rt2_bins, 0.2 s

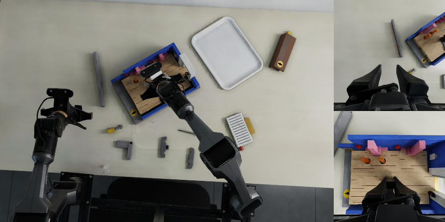R 407 28 54, 33 22 -92, 56 -83 0, 18. L 278 306 158, 40 -1 -92, -1 -100 1, 41. Camera 127 -26 1315, 14 1 -99, 7 -100 0

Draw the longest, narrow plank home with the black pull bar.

0 121 125 128 127 128 129 255 128 128 128 128 128 128 150
